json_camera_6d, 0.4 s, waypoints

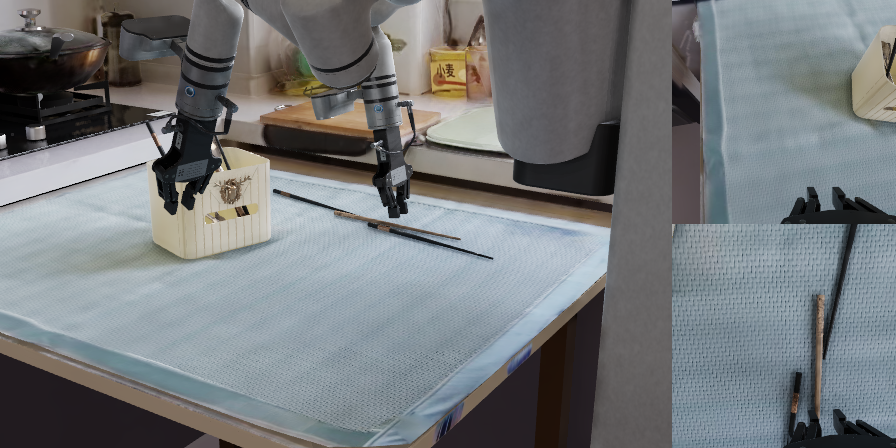R 102 -25 1571, 15 96 22, 55 -27 79, 19. L -199 -29 1212, -26 79 56, 71 -24 66, 20. Camera 511, -1 -95 -32
{"right": {"position": [0.102, -0.025, 1.571], "rotation": [-0.821, 0.000, 0.570, 0.549, -0.271, 0.791], "gripper": 0.019}, "left": {"position": [-0.199, -0.029, 1.212], "rotation": [-0.656, -0.565, 0.500, 0.710, -0.235, 0.664], "gripper": 0.020}}

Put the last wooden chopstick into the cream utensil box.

{"right": {"position": [0.099, -0.004, 1.576], "rotation": [-0.809, -0.006, 0.587, 0.567, -0.267, 0.779], "gripper": 0.020}, "left": {"position": [-0.199, -0.029, 1.212], "rotation": [-0.656, -0.566, 0.499, 0.709, -0.235, 0.665], "gripper": 0.020}}
